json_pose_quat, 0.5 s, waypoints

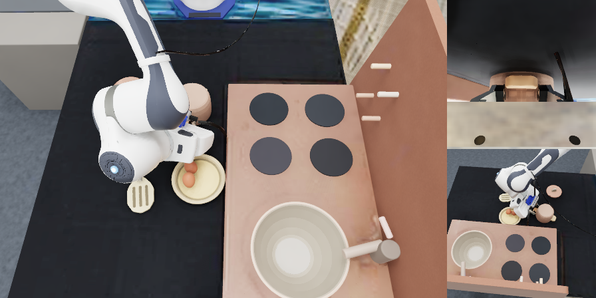R 510 -29 37, -73 29 -62, -36 -93 -1, 36. Camera 946 94 737, -46 -2 -89, -1 100 -2
{"arm": {"position": [0.510, -0.029, 0.037], "rotation": [0.083, -0.886, 0.162, 0.427], "gripper": 0.036}}

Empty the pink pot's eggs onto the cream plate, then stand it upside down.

{"arm": {"position": [0.506, -0.026, 0.028], "rotation": [0.073, -0.891, 0.157, 0.420], "gripper": 0.031}}
